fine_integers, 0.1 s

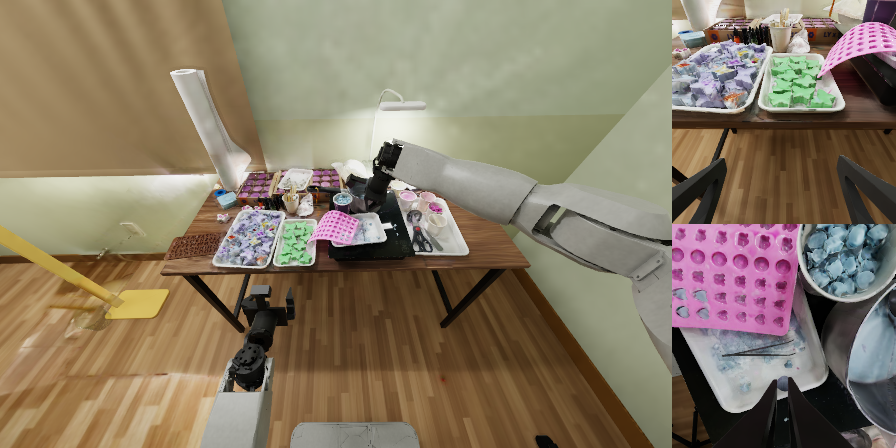R 728 -51 162, 7 21 -98, 97 -22 2, 9. L 455 248 74, 95 2 -32, 1 -100 0, 89. Camera 158 62 670, 69 0 -72, 0 -100 -1
72846,-5118,16227,-23475,-18778,-2781,882,45492,24758,7415,-25438,-149,-18227,8881

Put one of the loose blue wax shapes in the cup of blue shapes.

73362,-3652,17161,-23436,-18866,-2684,91,45494,24659,7212,-25448,-167,-18206,8881
